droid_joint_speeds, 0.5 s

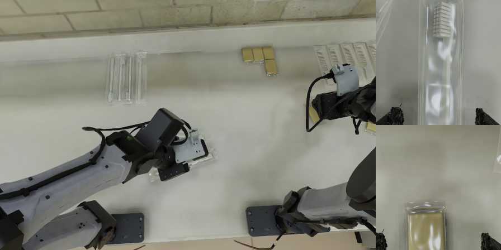R joints -37 89 47 -24 -21 -42, 302 -386 68, 52 4 -85, 15 -99 4, 62. L joints -43 74 31 -24 13 29, 163 25 40, 12 -42 -90, -97 -26 0, 47. Camera -12 7 702, 39 0 -92, -5 -100 -2

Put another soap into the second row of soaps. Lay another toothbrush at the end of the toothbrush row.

[-0.14, -0.02, -0.02, -0.08, -0.06, -0.17, 0.34, 0.00, 0.06, -0.04, 0.10, 0.00, 0.00, 0.48]
